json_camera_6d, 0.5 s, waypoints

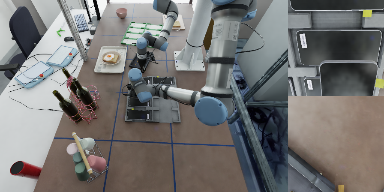R -14 -221 1359, 1 57 82, 32 78 -54, 12. L -44 -44 1146, 2 25 97, -100 -4 3, 76. Camera 995, -1 -58 -82
{"right": {"position": [-0.014, -0.221, 1.359], "rotation": [0.947, -0.266, 0.179, 0.321, 0.776, -0.543], "gripper": 0.012}, "left": {"position": [-0.044, -0.044, 1.146], "rotation": [-0.042, 0.966, -0.254, -0.999, -0.036, 0.028], "gripper": 0.076}}

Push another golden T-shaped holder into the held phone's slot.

{"right": {"position": [-0.014, -0.256, 1.326], "rotation": [0.992, 0.101, -0.079, -0.128, 0.813, -0.567], "gripper": 0.011}, "left": {"position": [-0.038, -0.151, 1.221], "rotation": [-0.042, 0.967, -0.253, -0.999, -0.036, 0.029], "gripper": 0.036}}
